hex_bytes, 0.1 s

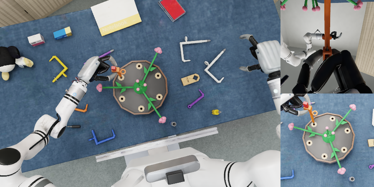R 384 758 226, -65 73 22, -16 -42 89, 100, tips -28 71 139, -35 165 137, -30 83 79, -44 83 63, -60 81 54. L -93 801 173, 100 1 -3, 3 1 100, 17, tips 16 99 117, 42 116 138, 32 81 77, 43 81 61, 56 86 48. Camera 1008, 0 99 10, 100 0 0

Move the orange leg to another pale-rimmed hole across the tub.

8008008008008008000008008008008008008008008008008008008008008008008057FD805800800800FFF800800800800800800800800800800800800800800800
